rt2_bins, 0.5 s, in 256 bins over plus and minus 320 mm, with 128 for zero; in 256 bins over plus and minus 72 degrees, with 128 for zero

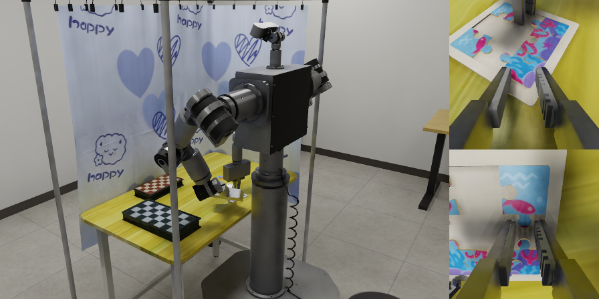R 256 -121 16, -1 0 -100, -23 -97 0, 15. L 227 -34 18, 26 -75 -61, -94 -33 0, 20. Camera -761 1381 901, 55 -76 -34, -81 -59 0

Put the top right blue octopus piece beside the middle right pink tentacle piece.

0 128 128 127 128 128 128 211 128 128 128 128 128 128 190
